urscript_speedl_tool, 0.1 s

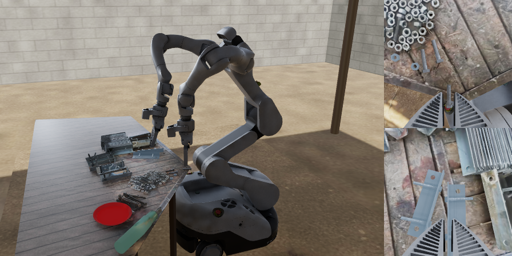R -232 799 1908, -24 97 -7, -25 0 97, 12. L -32 811 1694, 0 100 0, -1 0 100, 18. Base. Camera 854, 0 34 94, 100 0 0

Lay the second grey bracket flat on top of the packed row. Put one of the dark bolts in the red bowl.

speedl(in_tool([0.007, -0.005, -0.002, 0.00, 0.02, 0.00]), a=5) # right
rq_move(229) # right
speedl(in_tool([0.000, 0.000, 0.000, 0.00, 0.00, 0.00]), a=5) # left
rq_move(217) # left
set_base([0.000, 0.000, 0.00])
